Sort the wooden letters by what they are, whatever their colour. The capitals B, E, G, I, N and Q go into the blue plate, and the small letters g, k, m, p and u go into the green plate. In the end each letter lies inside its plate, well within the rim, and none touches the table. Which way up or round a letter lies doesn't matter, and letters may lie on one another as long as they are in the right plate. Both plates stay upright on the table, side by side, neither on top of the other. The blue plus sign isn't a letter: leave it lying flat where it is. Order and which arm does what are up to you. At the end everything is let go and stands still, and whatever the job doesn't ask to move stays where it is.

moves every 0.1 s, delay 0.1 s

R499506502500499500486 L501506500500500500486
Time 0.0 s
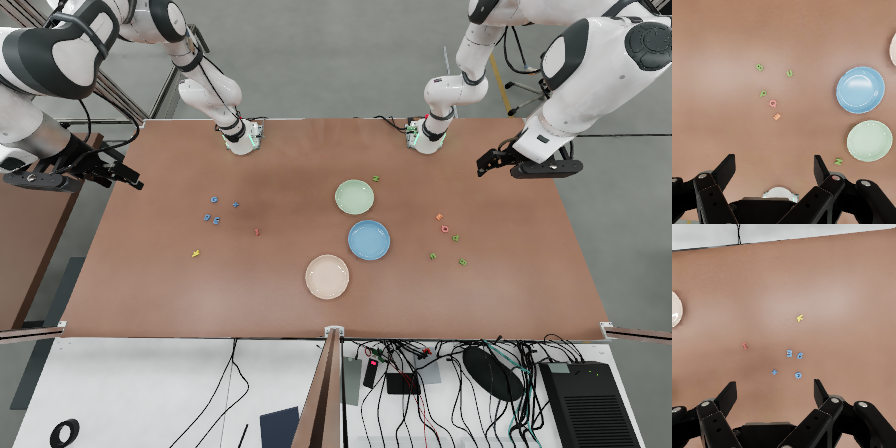C572 R353640321498600498400498507088e361602436 L614647333504600504400504501089e624599446

R497512503500498500486 L502512500500500500486
R494525507500494500486 L505524499500500500486
R491536510500491500500 L507533499
R488544515500489500500 L510540500
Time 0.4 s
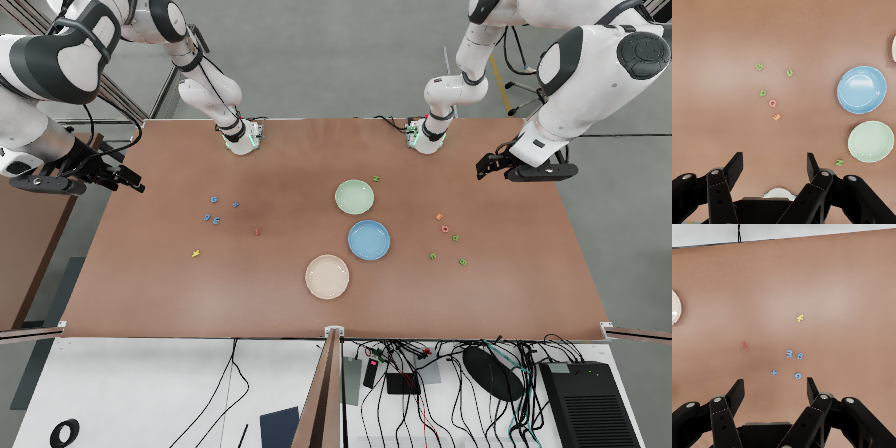C572 R352644321498600499400498505074e361601437 L614651332504600504400504501075e624599446

R486547521500487500500 L512542501
R486545524499487500500 L512541503498501501500
R487544525499485500500 L512540504
R487543526499484500500 L512540506
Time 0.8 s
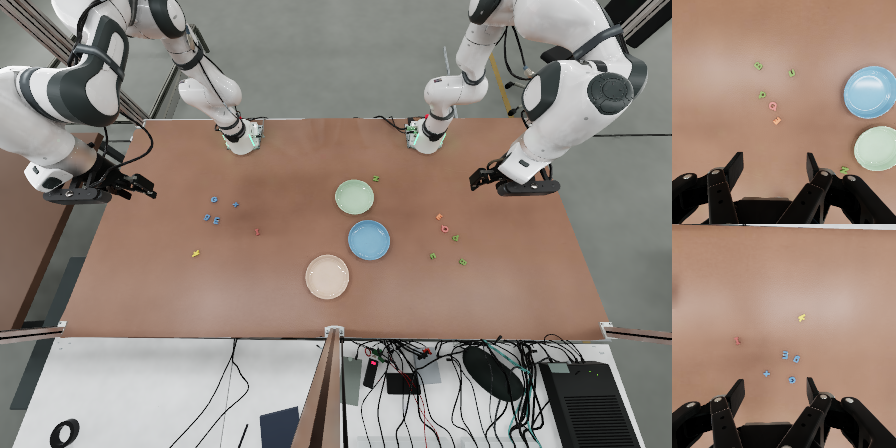C572 R349658322498600500400498493074e361600441 L617664330504600505400504500075e624599446

R487543525499484500500 L512539508
R487544524499484500500 L511538508
R487544523499483500500 L511538508
R487544523499483500500 L511538508
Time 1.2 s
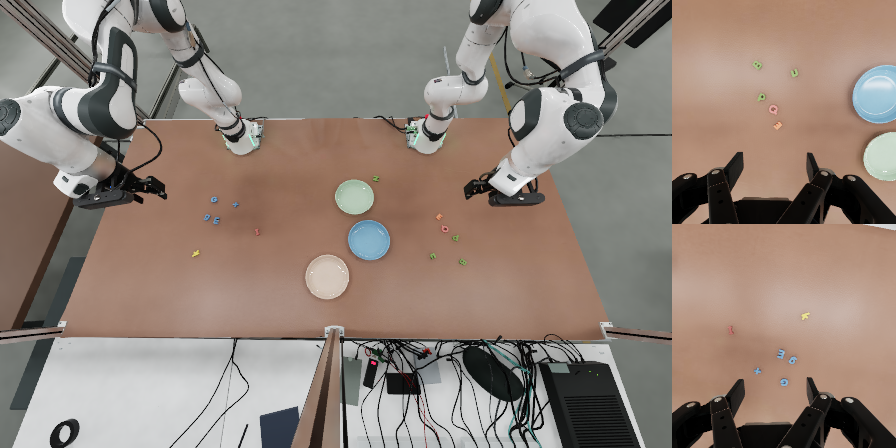C572 R346672327499600500403499477074e360599445 L619678330504600505400504500075e624599446

R487543523498482501500 L512538507498501501500
R487543522498481501500 L512539506498502501500
R487542522498481501500 L512539505498502501500
R487541522499481501500 L511540503498502502500
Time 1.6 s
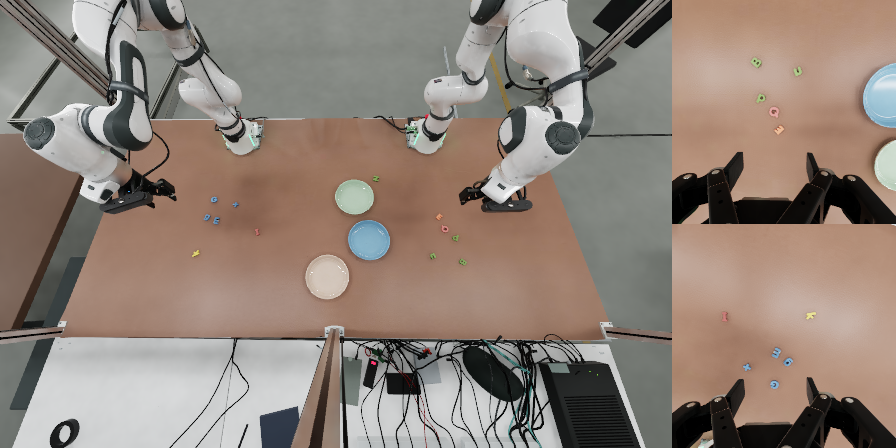C572 R343686330499600500408499461074e360599447 L622691330504600504400504500075e625599446

R486542522499481501500 L511542502
R486540521499482501500 L510542500
R486541520499481501500 L509543499
R487541519499481501500 L509544498
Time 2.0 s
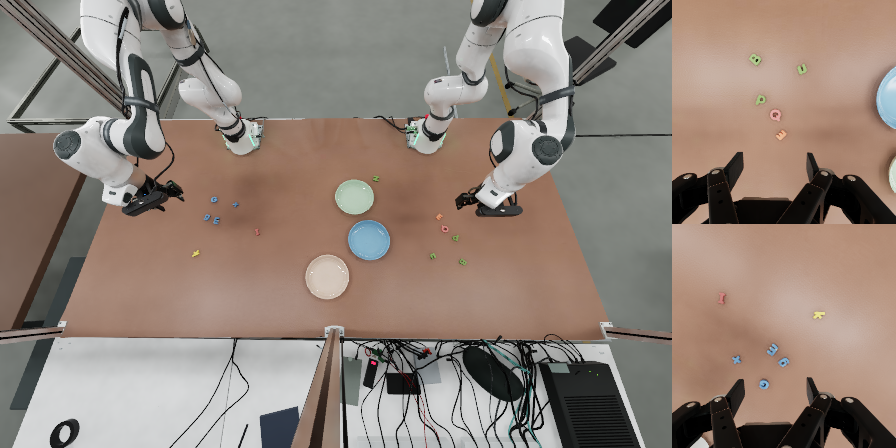C572 R340700335500600501417500445074e359599448 L625704331503600503400503500075e625600444

R487542518499481501500 L509543498499501501500
R487544517499482501500 L509543498
R486545515499482501500 L510543499498502501500
R486546514499482501500 L510543499
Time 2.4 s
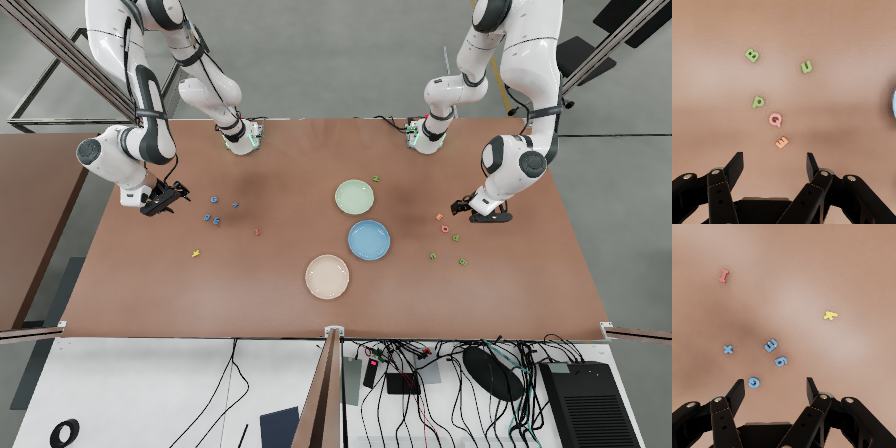C572 R337713339500600500428500430074e359599447 L627717330502600502400502500075e626601439

R486547513500483500500 L510543499
R487547513500484500500 L510543499
R488546512500484500500 L510543498
R489547511499485500500 L510542498499502501500
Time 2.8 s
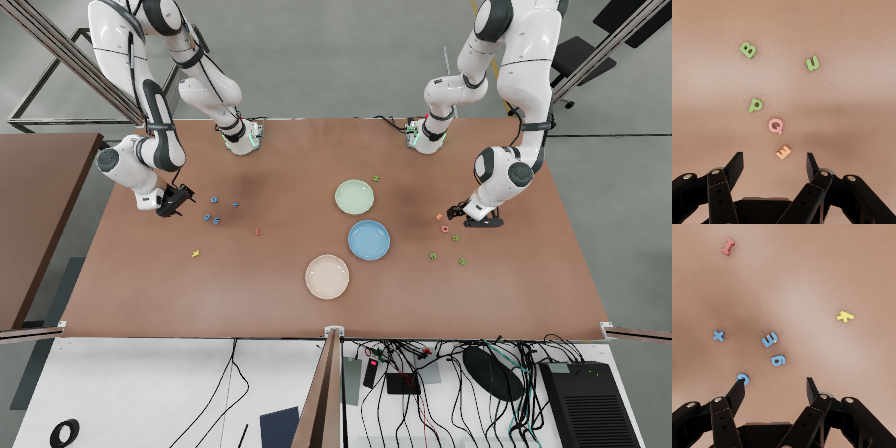C572 R334727343499600501441500419074e358600443 L629731330501600501400501500075e627603432

R491547510499486499500 L510541498
R492545510499488499500 L509538498
R494532507500491499500 L507526498
R495527505500493499500 L505522498
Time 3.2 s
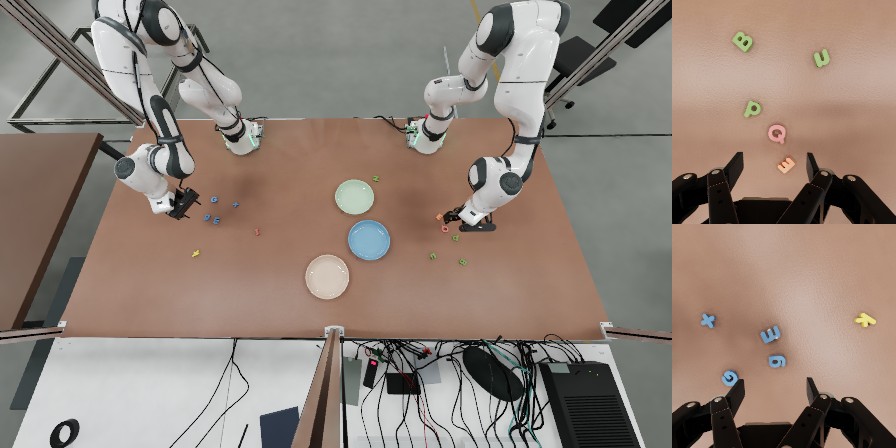C572 R331741345498600501453500412074e357602435 L631743330500600501400500500075e628605425

R497523503499494498500 L505518498
R497521503498495498500 L505516498
R497519504499496498500 L505515499
R498514504499497499500 L505511499
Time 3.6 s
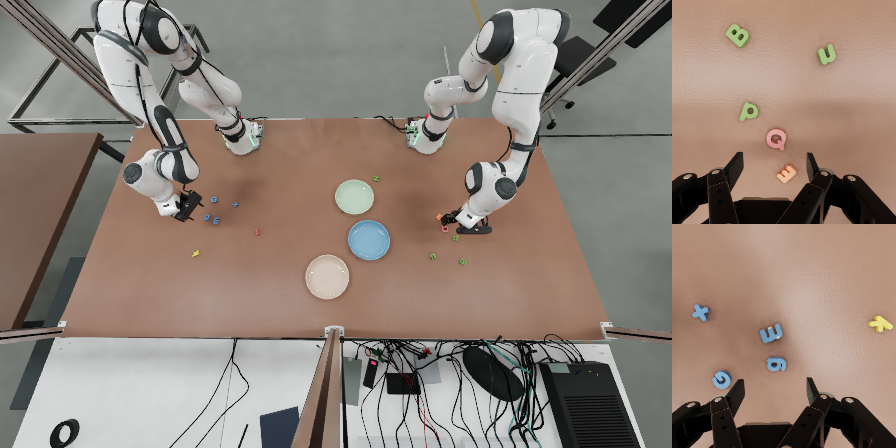C572 R331748346499600501458501409074e357604430 L631749330500600501400500500075e629607421

R499512503 L505509499
R500510502 L505508499
R500510502 L505507499
R501510503 L505508499
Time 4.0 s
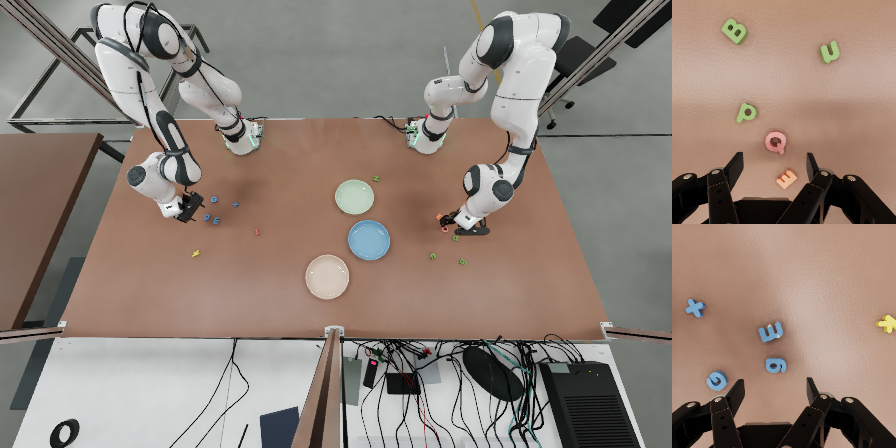C572 R330752346499600501460501409074e357605427 L631752330499600501400499500075e629609419

R501508503 L505506500
R501508503 L505506500
R501508502 L505506500
R501506502 L505504499
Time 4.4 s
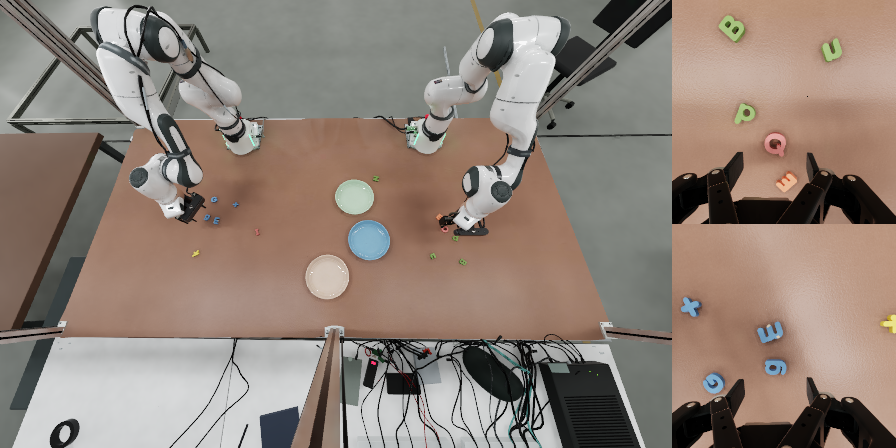C572 R330754346498600501460501409074e357606425 L631754330499600501400499500075e629609417

R501504502 L505503499
R501502502 L505501499
R501501502 L505500499
R501500502 L505500499
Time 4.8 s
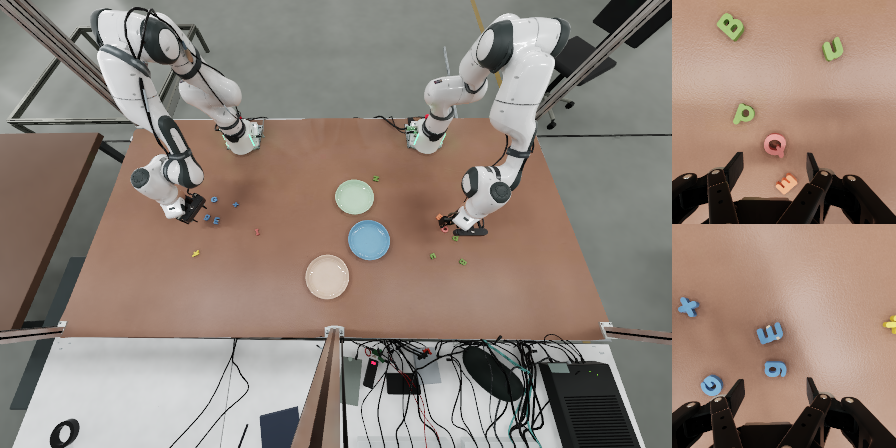C572 R330755346499600501460501408074e357606424 L631755330499600501400499500075e629610417

R501500503 L505500499
R501499502 L505500500
R501498501 L503500500
R501498501
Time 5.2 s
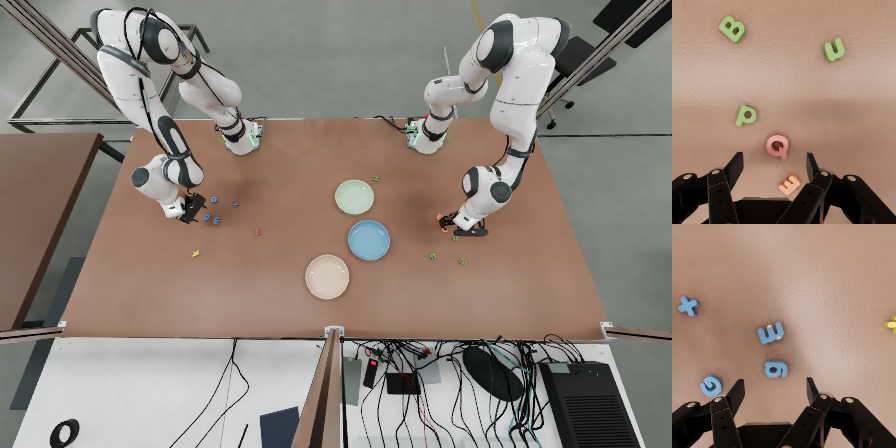C572 R330756347500600500460500408074e356606424 L632755330500600500400500501075e629610417

R501498500
R501498501
R500498501
R500498501
R500498501 L500506501
R500498501 L500511501
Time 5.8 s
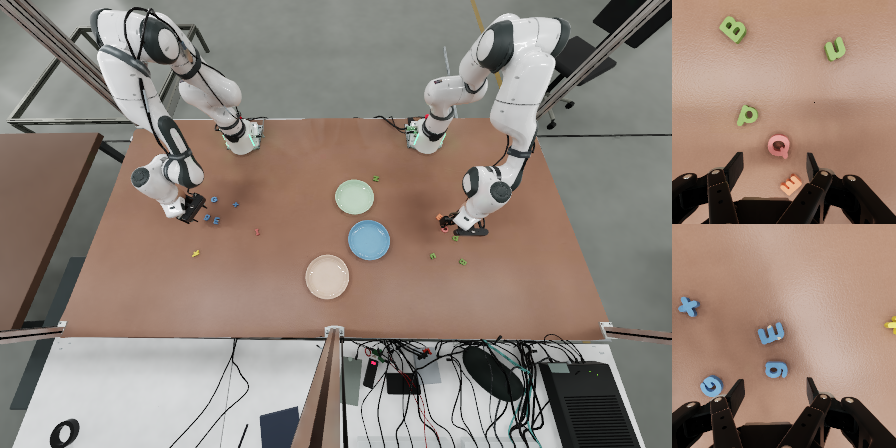C572 R330756347500600500460500408074e356606424 L633755330500600500400500502075e630610416

R500498501 L500517501
L500520501
L500519500
L500516499
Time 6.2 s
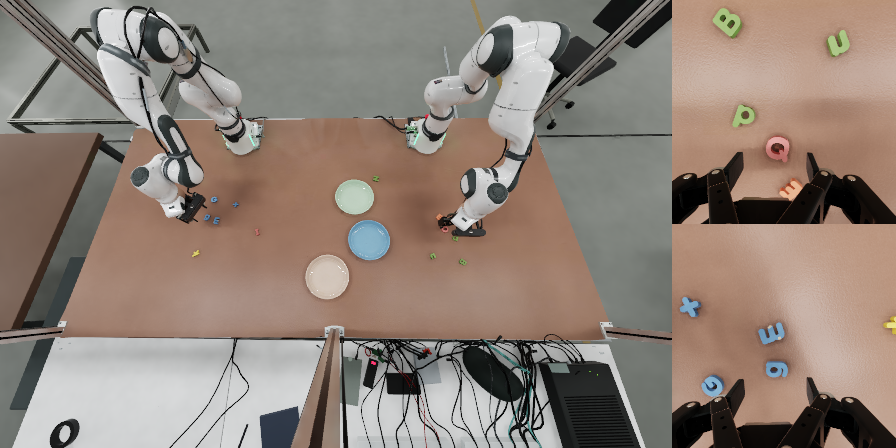C572 R330755347500600500460500408074e356606425 L632760330500600500400500502075e630611414

L500512499
L500510498
L500508498
L500507497
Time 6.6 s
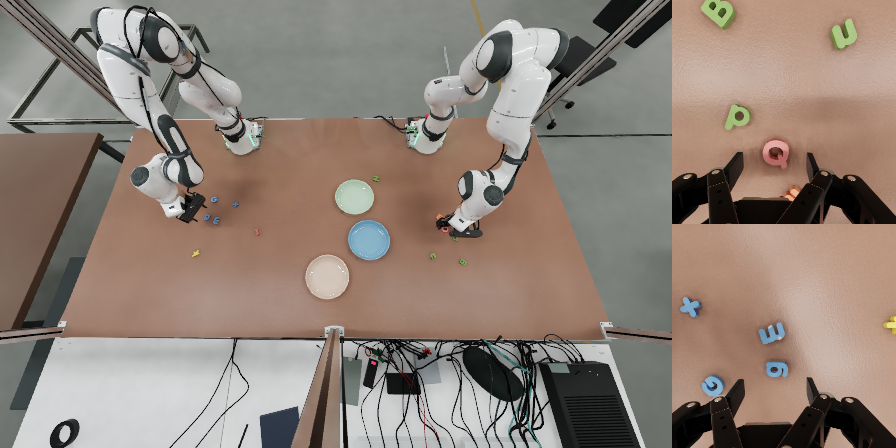C572 R330755347500600500460500408074e356606425 L632764331500600500400500503075e630613412

L500506497
L501506497
L501505497
L501503497
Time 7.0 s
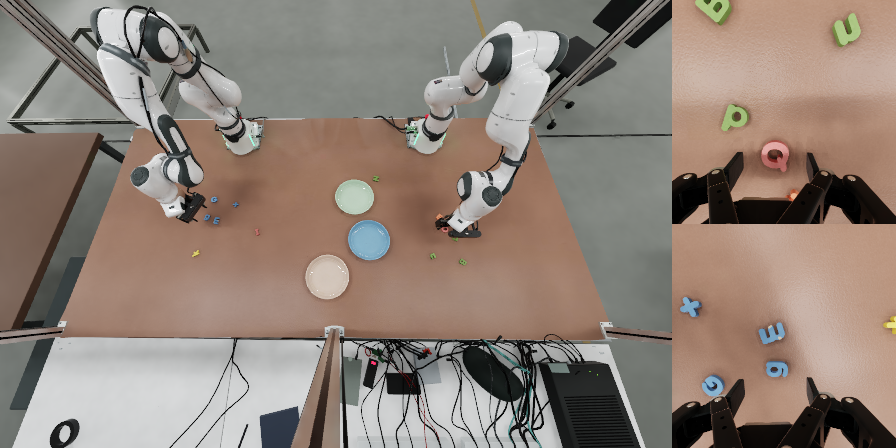C572 R330755347500600500460500408074e356606425 L632766331500600500400500503075e630614410

L500501497
L500500496
L500500496
L500500496
L500500496
L500500497
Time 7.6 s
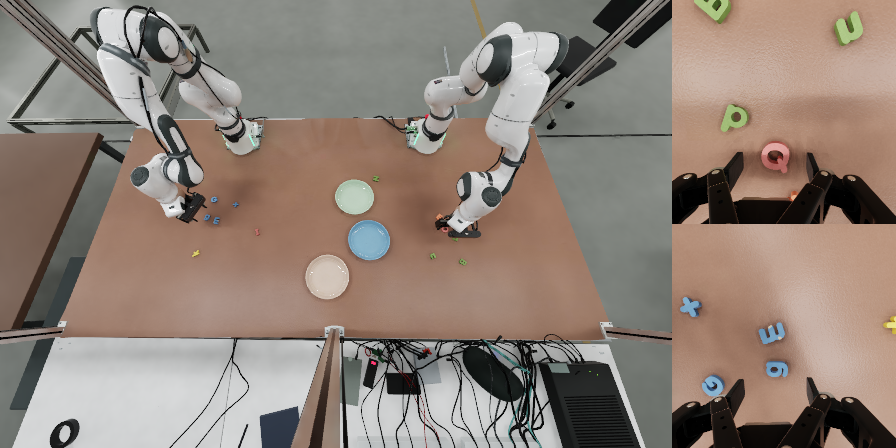C572 R330755347500600500460500408074e356606425 L632766331500600500400500503075e630614410

L500500498
hold
hold
hold
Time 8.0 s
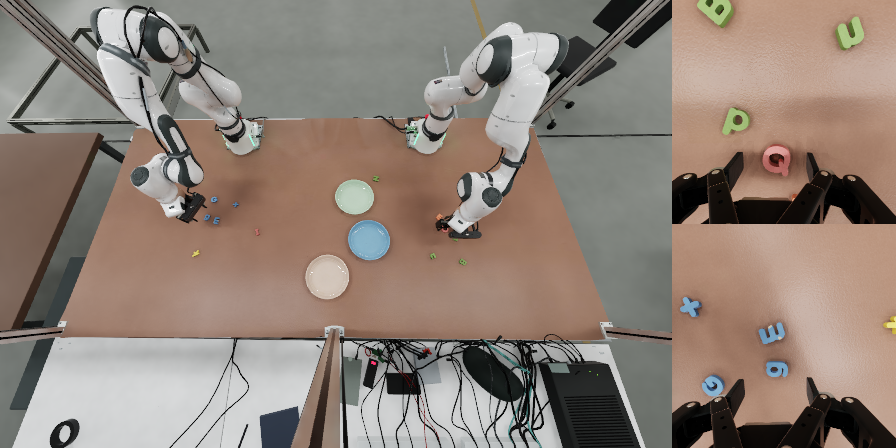C572 R330755347500600500460500408074e356606425 L633766330500600500400500502075e630615410

hold
hold
hold
hold
hold
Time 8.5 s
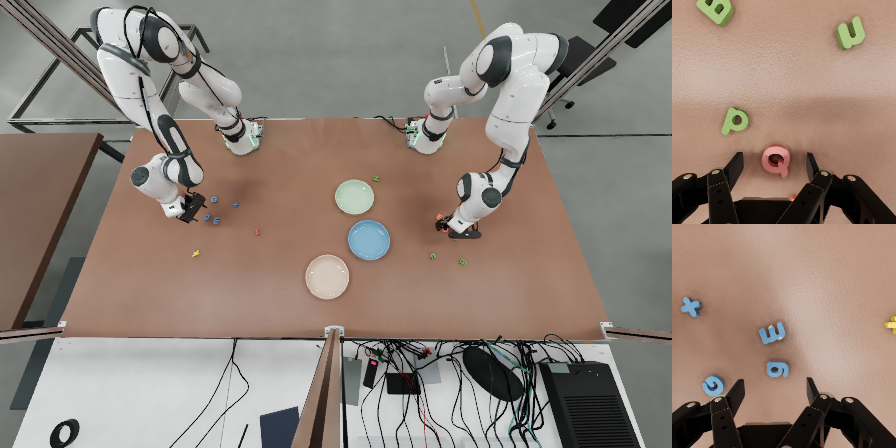C572 R330755347500600500460500408074e356606425 L633767330500600500400500502075e630615409

hold
hold
R500505499 L500499500500499500460
R500509499 L499499501500499500460
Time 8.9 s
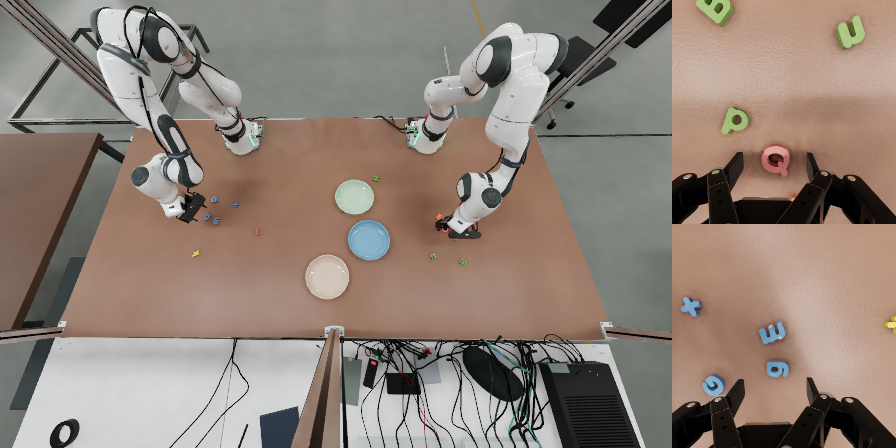C572 R330755347500600500460500408074e356606425 L633767330500600500400500502074e630615409

R501517499 L499499501500499500460
R501524499500501500500 L499499501500500500460
R501527497 L500499501500500500461
R501527496 L500499501500500500467
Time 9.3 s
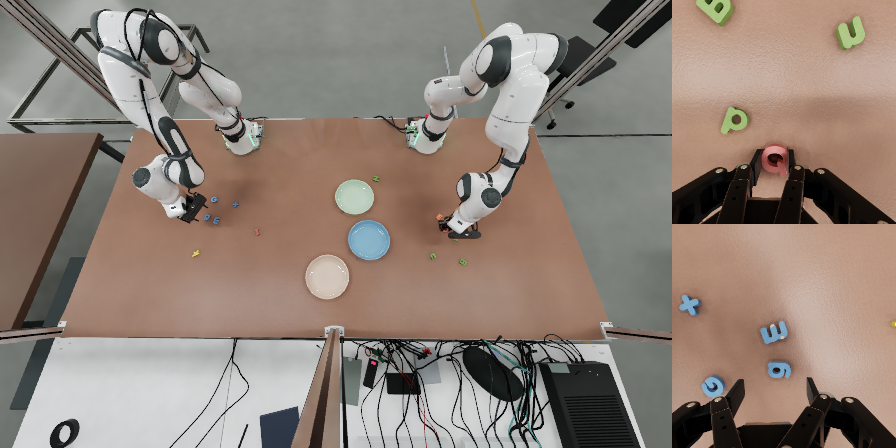C572 R330758348500600501460501408074e356607423 L632767330500600500400500501033e630615409

R502523495498501500500 L500500501500500500469
R502520494 L500500501500500500469
R501515493 L500493501500500500469
R501512493 L500487501
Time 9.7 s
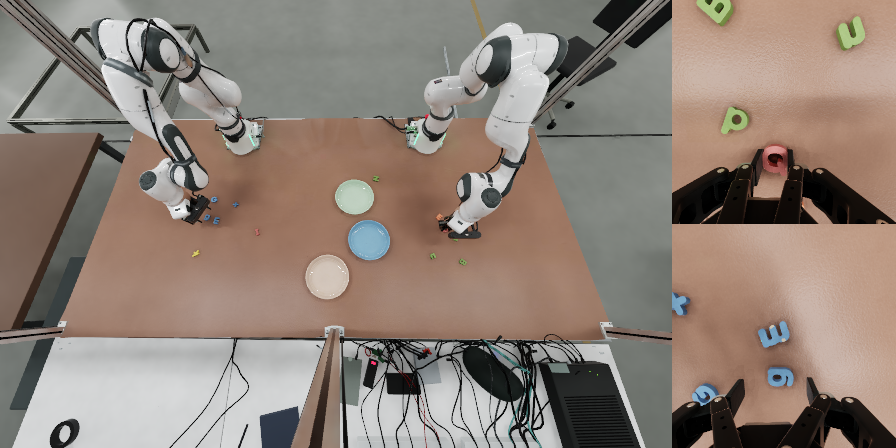C572 R330764349500600501459501409074e356609419 L632767330500600500400500501032e630615410

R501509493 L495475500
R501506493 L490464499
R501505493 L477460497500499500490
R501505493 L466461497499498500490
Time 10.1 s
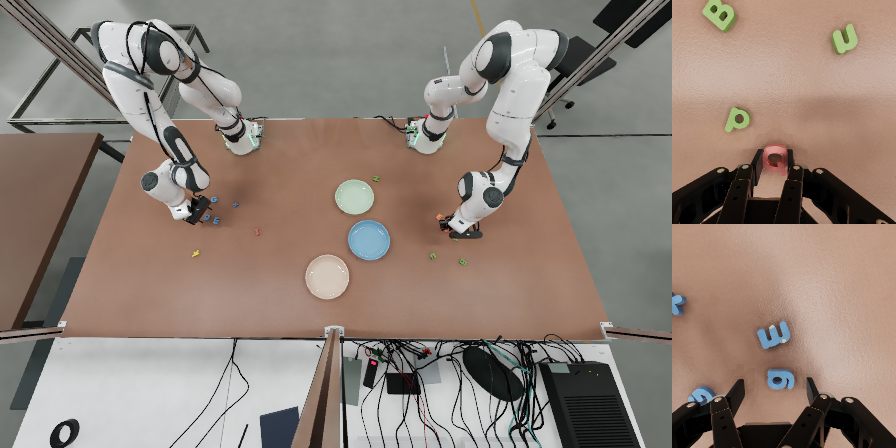C572 R330765349500600501459501409074e356610418 L631762329501600501400501501032e629613412

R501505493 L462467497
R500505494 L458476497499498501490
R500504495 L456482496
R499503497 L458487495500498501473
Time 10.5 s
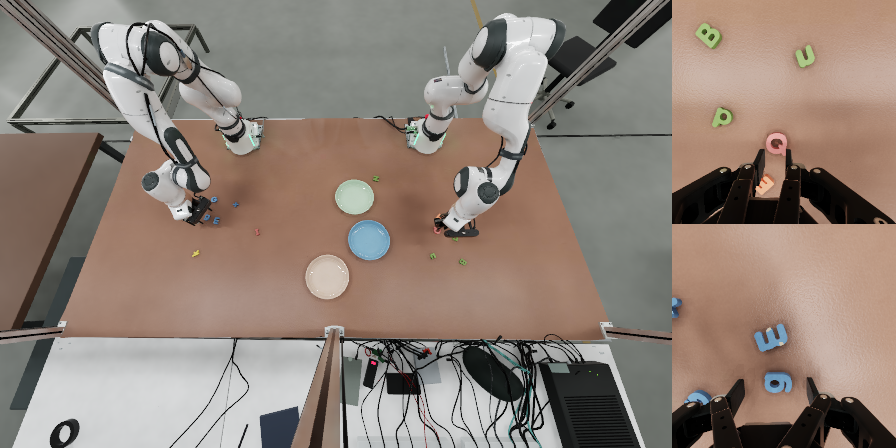C572 R331766348500600500459500409074e355610417 L620753328501600500400501499024e626610417

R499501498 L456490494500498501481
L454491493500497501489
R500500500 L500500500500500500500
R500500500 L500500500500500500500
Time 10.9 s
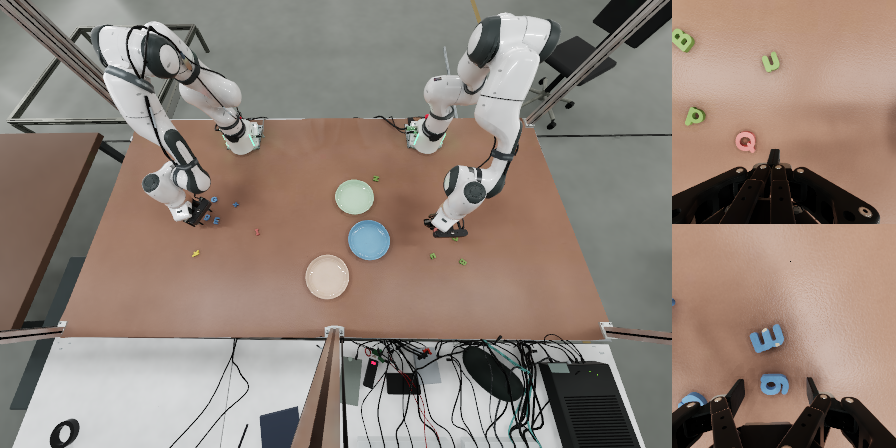C572 R330767347500600500459500409074e355611416 L608750327501600500400501497001e623609418

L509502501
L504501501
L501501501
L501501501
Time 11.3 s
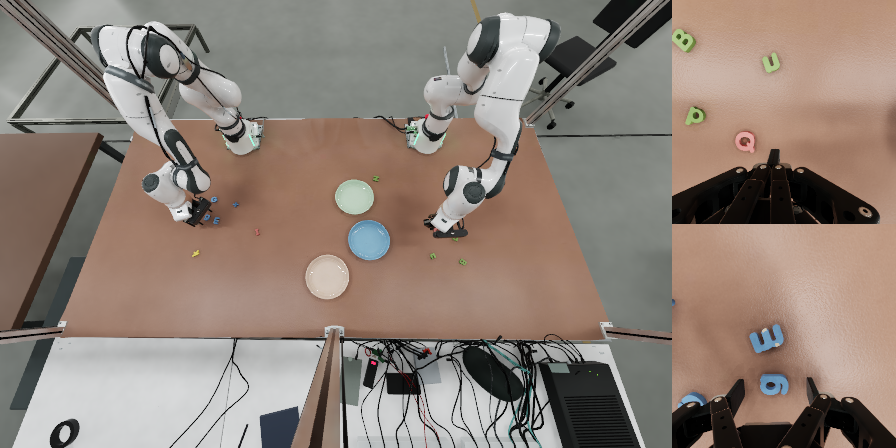C572 R330767347500600500459500409074e355611416 L608750327501600500400501496001e622609418

L506504502500501500540
L510507502500500501540
L519513503500499501540
L526519503500498501540
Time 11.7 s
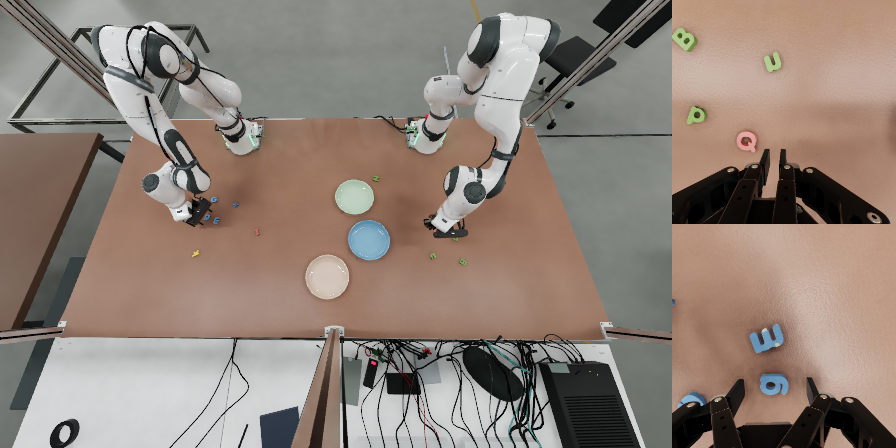C572 R330767347500600500459500409074e355611416 L610750327501600501400501495022e623609417

L530525502499497501540
L529528501499497501533
L523525500499498502519
L517523499499499502506
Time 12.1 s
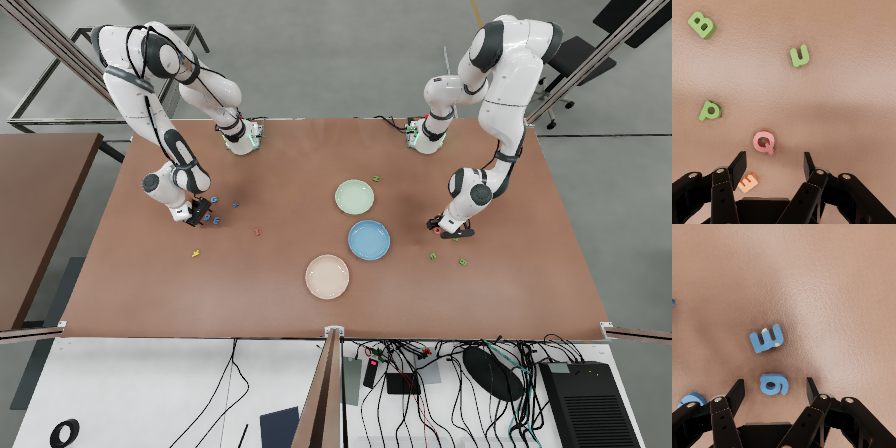C572 R330767347500600500459500409074e355611416 L618756328501600502400502490072e625611415

L512520498
L509518498
L507516498
L504515498
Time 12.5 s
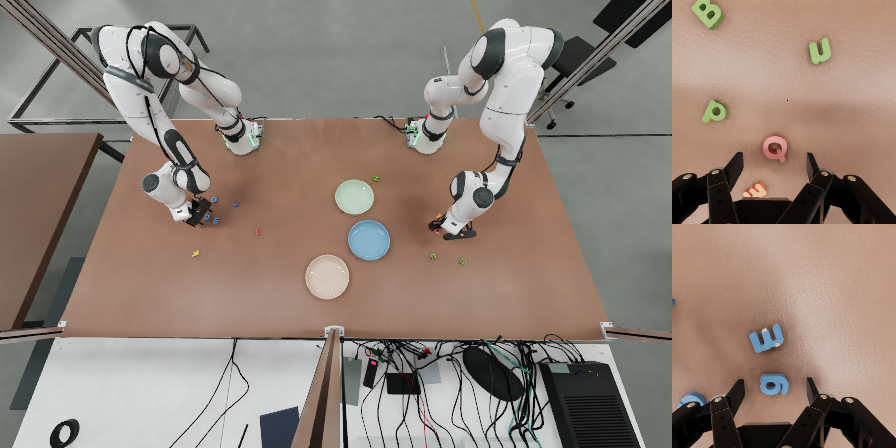C572 R330767347500600500459500409074e355611416 L622761329501600502401501488075e626613412

L503515497
L502514497
L502512497
L502512497
